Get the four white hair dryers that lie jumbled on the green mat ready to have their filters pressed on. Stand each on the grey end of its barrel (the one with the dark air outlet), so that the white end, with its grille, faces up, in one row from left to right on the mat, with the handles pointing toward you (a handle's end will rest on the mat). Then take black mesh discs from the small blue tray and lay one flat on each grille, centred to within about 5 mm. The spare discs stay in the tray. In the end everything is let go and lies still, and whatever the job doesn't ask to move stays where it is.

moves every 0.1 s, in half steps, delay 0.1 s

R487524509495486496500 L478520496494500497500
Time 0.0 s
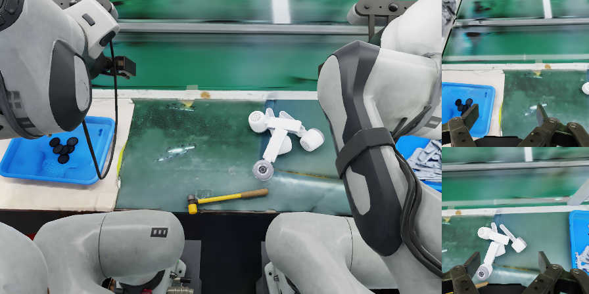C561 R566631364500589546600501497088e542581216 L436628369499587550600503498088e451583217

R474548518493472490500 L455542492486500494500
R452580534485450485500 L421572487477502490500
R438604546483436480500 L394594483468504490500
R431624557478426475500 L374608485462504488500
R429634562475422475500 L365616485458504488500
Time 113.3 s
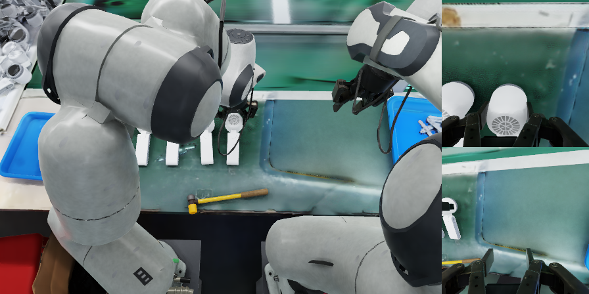C561 R579669370482598500598518499054e556555264 L507714391501600498600499497059e473566314

L508518498
L508516498
L508516498
L506516499
L504516500
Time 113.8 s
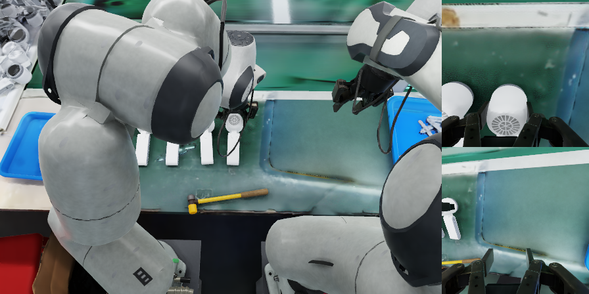C561 R579669370482598500598518499054e556555264 L508715390501600499600499497059e473566314

L504514503
L500510504
L501504506
L501500506
L501500506
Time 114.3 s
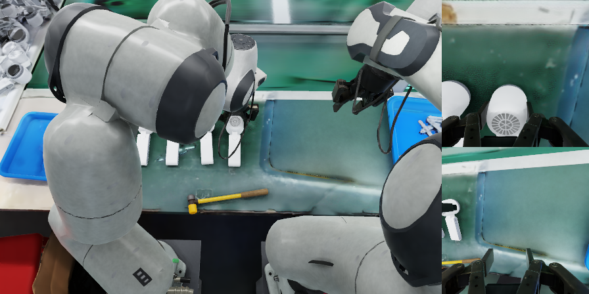C561 R579669370482598500598518499054e556555264 L508716390501600499600499498059e474567315

L501500506
L501500506
L501500506
L501500506
hold
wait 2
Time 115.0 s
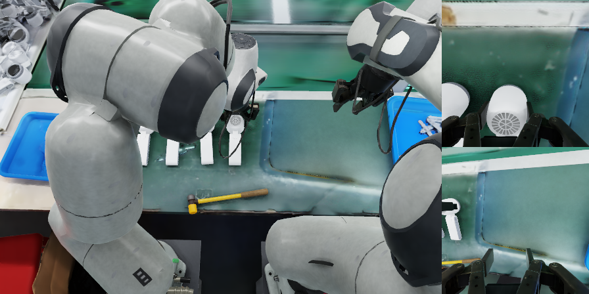C561 R579669370482598500598518499054e556555264 L508717391500600499600500498059e474567316

hold
hold
L497498499500500500526
L497498499500500500526
L497498499500500500526
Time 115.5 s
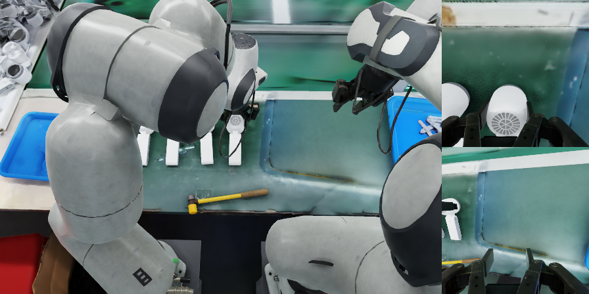C561 R579669370482598500598518499054e556555264 L508717391500600499600500498061e474567316

L499498498500500500521
L499498498499500498507
hold
hold
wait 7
L500466496
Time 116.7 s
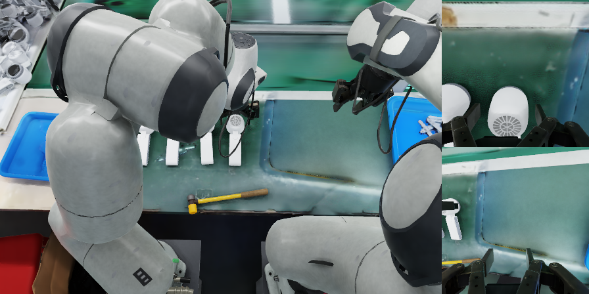C561 R579669370482598500598518499054e556555264 L508717391500600499600500498085e474567315

L501434497
L468408494500502500500
L430390492500504500500
L375414487500508500500
L334446477501510502500
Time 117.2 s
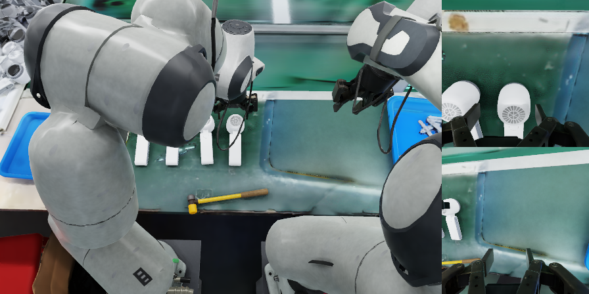C561 R579669370482598500598518499054e556555264 L504707392501600497600499498084e469564312

L313478467499512503500
L310494460499512503500
L318500463499512503500
L325498468502514504500
L329496472504514503500
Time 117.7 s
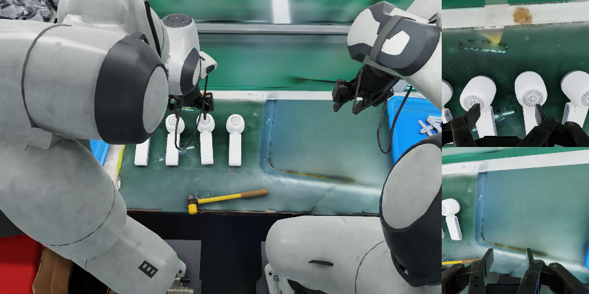C561 R579669370482598500598518499054e556555264 L470705389501600494600498492084e457559306

L331494476504514503500
L332494478504514503500
L330496478504514503500
L332496478504514503500
L331498480504514503500
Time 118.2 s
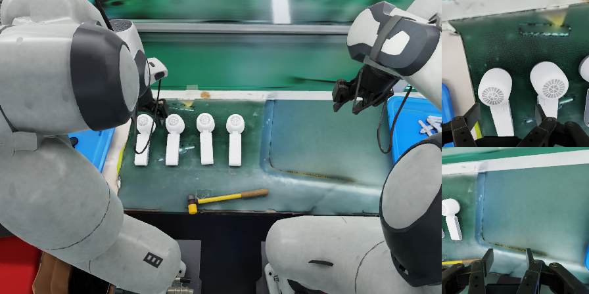C561 R579669370482598500598518499054e556555264 L436706385501600492599498485084e449558305

L331502480502514504500
L329504484501514506500
L325508493499512507500
L320514498497512508500
L326518501495512507500
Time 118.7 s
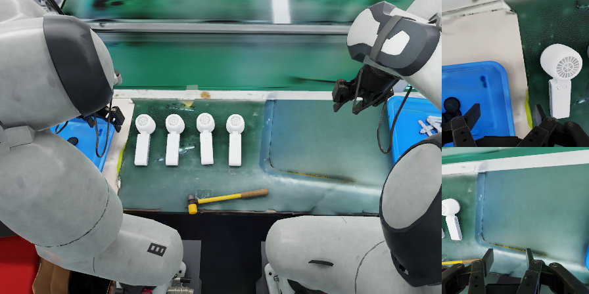C561 R579669370482598500598518499054e556555264 L403705380501600493597497478084e442559305

L335522501495510507500
L363522502494508505500
L386520503494508505500
L429516506495506503500
L463512511e486516530
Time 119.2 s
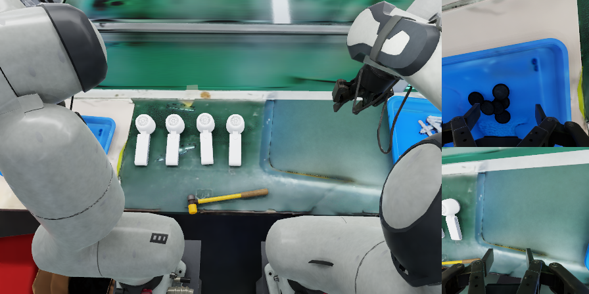C561 R579669370482598500598518499054e556555264 L376707378499600492596499472084e438563314

L486508512
L498506513
L497504508
L497504506
L496504505
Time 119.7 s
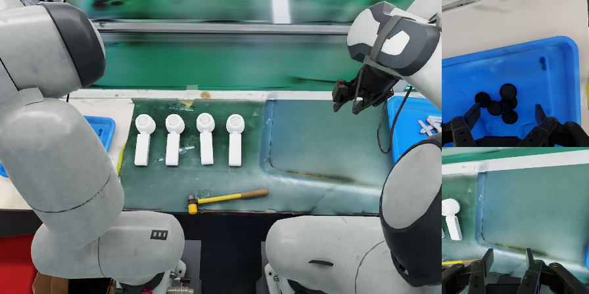C561 R579669370482598500598518499054e556555264 L374707379499600491596499471084e437564317

L495504503
L496504500
L496502497
hold
hold
